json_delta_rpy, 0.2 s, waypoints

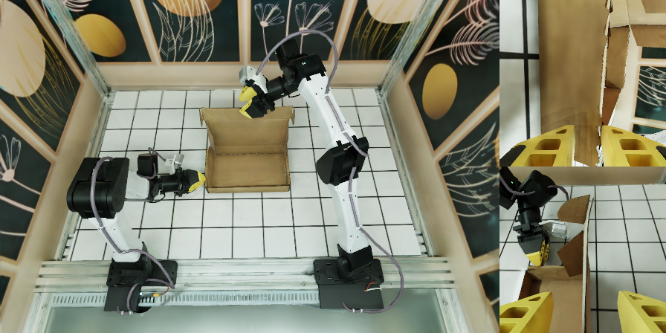R 425 3 275, -5 85 -53, 100 4 -3, 43. L 293 147 49, 26 -91 -33, 4 -33 94, 16. Camera -167 -8 963, 49 -1 -87, -1 -100 0

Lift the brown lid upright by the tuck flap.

{"right": {"position": {"x": -15.2, "y": -11.2, "z": 14.4}, "rotation": {"roll": -1.9, "pitch": -7.0, "yaw": -4.5}}, "left": {"position": {"x": -0.8, "y": 15.5, "z": 38.2}, "rotation": {"roll": -1.2, "pitch": -1.1, "yaw": -0.3}}}
